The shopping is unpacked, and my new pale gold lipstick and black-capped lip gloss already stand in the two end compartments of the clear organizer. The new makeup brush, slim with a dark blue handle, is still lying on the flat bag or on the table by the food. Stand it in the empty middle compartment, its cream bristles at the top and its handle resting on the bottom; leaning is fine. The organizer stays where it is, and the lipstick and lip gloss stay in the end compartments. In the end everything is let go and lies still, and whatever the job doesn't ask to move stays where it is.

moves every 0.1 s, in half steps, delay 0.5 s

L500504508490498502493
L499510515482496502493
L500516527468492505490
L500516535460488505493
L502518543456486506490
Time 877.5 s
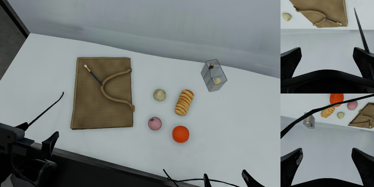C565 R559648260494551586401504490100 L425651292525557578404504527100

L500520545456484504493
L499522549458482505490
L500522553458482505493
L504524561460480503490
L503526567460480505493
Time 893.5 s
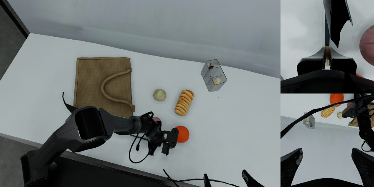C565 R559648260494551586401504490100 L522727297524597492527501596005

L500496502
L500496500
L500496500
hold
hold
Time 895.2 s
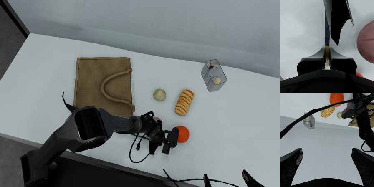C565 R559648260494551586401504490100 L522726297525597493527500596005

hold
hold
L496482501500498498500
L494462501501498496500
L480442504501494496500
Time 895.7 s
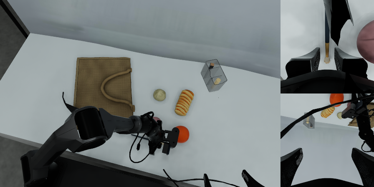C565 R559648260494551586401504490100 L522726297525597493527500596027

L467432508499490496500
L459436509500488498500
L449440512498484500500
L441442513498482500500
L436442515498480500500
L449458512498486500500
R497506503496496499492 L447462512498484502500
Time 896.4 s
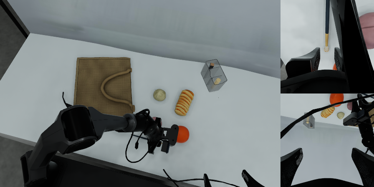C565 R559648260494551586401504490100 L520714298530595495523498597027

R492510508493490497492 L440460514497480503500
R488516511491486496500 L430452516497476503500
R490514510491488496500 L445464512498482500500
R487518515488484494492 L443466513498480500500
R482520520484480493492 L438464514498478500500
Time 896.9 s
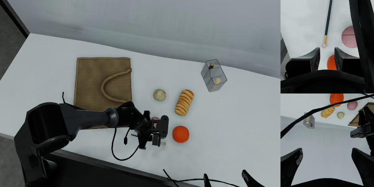C565 R559648260494551586401504490097 L510702301531595498512498599027

R479526523482476494500 L428458516498472500500
R484520518487482495500 L443470513498478500500
R482520519486482493492 L441470513500478500500
R482522520484480491492 L436468515500474498500
R479526525479478490500 L426462517500470498500
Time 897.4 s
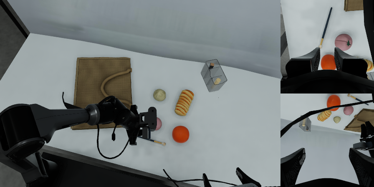C565 R557652261487558581402505481085 L499692303532595502497499600027

R484520518484484493500 L445474512500478498500
R484522520484484491492 L443476513500476498500
R481524523481480490492 L436472515502472498500
R477526526481478490495 L432470516501470496500
R472528529479476490491 L428466516503466495500
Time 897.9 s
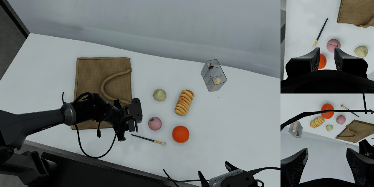C565 R553656265479568570406506466078 L487683307534594508479499598027

R470528531479474488492 L426466517503464493500
R476522530483478488500 L436472515503468495500
R473526533483474488492 L434474515503466495500
R470532538480472486492 L430472516505462493500
R475526534485476487495 L441478513503470495500
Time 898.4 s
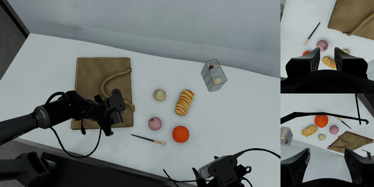C565 R549663268475579556412505454066 L475675310535592517461498592027

R468532538485474487491 L440476514505468495500
R461540544483470488492 L432474516505462495500
R470532538488474491500 L447482512503470495500
R466536541490472490491 L447482512503470495500
R461544544488470491491 L445482512505468495500
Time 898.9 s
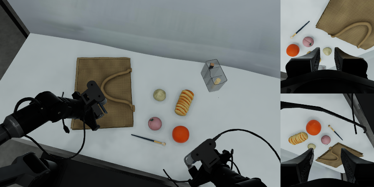C565 R544670273475589537421504439054 L462667313535589529439498579027

R460540542490472492500 L449482512505470495500
R459544544492472492500 L450484513503470495500
R455548547494470491500 L450484513503470495500
R452552550494470493500 L448482514503468495500
R450556552496468493500 L450480513503468497500
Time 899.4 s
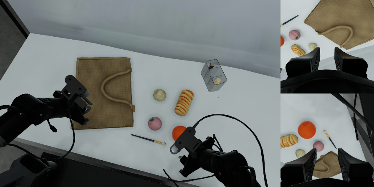C565 R538679280478595522434502425039 L451662316532586540423498564027

R452556550499470494500 L452480513503470497500
R455552545501472496500 L456480514503472497500
R462546539502476498500 L462480515503476497500
R473528527502486500500 L478486511503484497500
R478524521500488500500 L482488510504488499500
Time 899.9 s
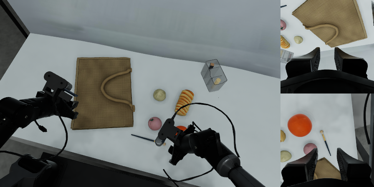C565 R530690288481598510450499413038 L441658318525584549411500546027

R480522521500490500500 L483490508502490500500
R480522521500490500500 L483490508502490500500
R482520519502492500500 L483490508502490500500
R485516514502492500500 L486490509502490500500
R485516514502492500500 L488490509502492500500
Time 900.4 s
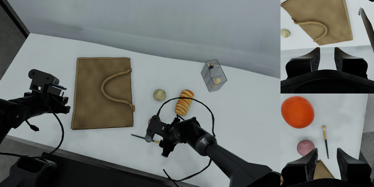C565 R524698294483598506463500407038 L434655320519582553405501532027

R487514513502492500500 L490490509502492500500
R485514516502492500500 L489492507502492500500
R487512513500494500500 L489492507502494500500
R490508510 L491494506
R493504506 L495494507
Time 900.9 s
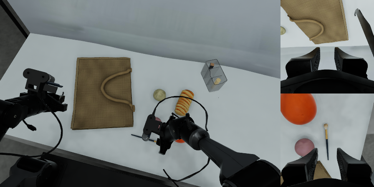C565 R522703296483598505467499405038 L431654320516582555403501526027

R495502503 L499496506
R495502503 L501496506
R495502503 L501496504
R495502503 L499496504
R497500503 L499498504
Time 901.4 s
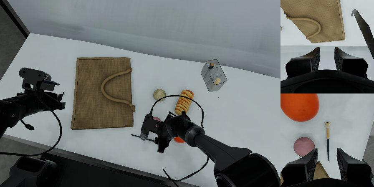C565 R520704298484599504470499405038 L430653321514582556402501522027

L499498504
hold
hold
hold
hold
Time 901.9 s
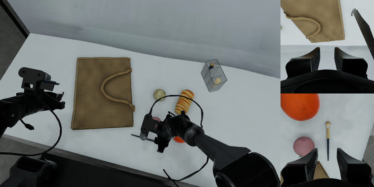C565 R520705298484599504471499404038 L430653321514582556403501522027

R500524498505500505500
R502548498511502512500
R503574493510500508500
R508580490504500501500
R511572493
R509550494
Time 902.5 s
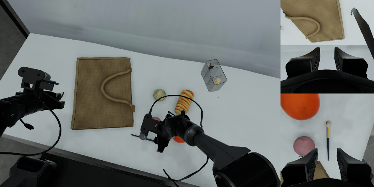C565 R519705299483598506471500404038 L429652321513581556403500523027

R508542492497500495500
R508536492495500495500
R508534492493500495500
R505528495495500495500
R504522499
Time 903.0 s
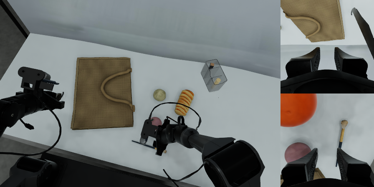C565 R519718298479597510472504404038 L429652321514581556403501523027

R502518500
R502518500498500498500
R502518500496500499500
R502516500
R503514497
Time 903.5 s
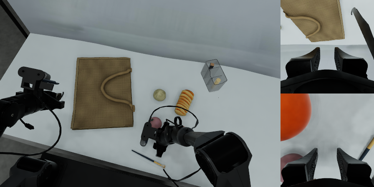C565 R520725297482598507472501404038 L429652321514581557403501523027

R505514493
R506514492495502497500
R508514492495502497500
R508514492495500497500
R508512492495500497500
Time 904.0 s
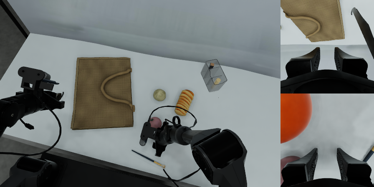C565 R519727298482598507472501404038 L429652321514581557403501523027

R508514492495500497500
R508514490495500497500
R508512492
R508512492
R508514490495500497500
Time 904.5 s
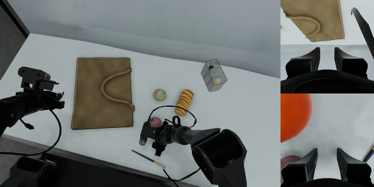C565 R519727299482598507472501404038 L429652321514581557403501523027

R508514490495500497500
R508514490
R505484495
R502454500
R504416499495500497500
R502384500
R505384497
R506396492
R508436490
R508468490
R508488490
R507494494
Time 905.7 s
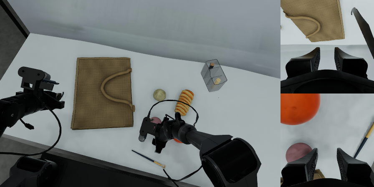C565 R518712300482598506471501404038 L429652321514581557403501523027

R505492497
R505494497
R503496497
hold
hold
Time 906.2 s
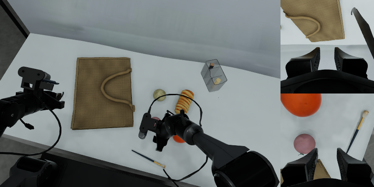C565 R519704299482598505472500404038 L429652321514581557403501523027

hold
hold
R497502495498510500504
R493502487496520501500
R487504478494534499507
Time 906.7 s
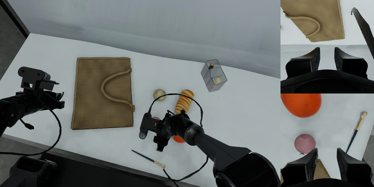C565 R519704299483598505472500404038 L429652321514581557403501523027

R485508471494542499506
R484510465492548500508
R484512467492550500505
R483512471494552501507
R481512471494552501505
R481512471494550501507
R481512470495550503505
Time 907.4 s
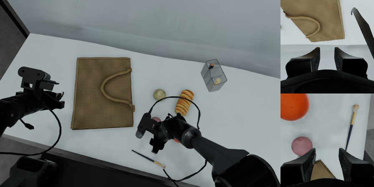C565 R517704295485599504452496412049 L429652321514581557403501523027

R481516470497550503507
R483518469496550501505
R481518471496550501507
R481520471494552501505
R483524469494552501507
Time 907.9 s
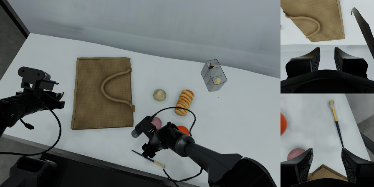C565 R513705289487599504425492435060 L429652321514581557403501523027

R484530467492550500505
R486534464491550498508
R484536465491550498505
R486542464491550498500
R486544466493550495500
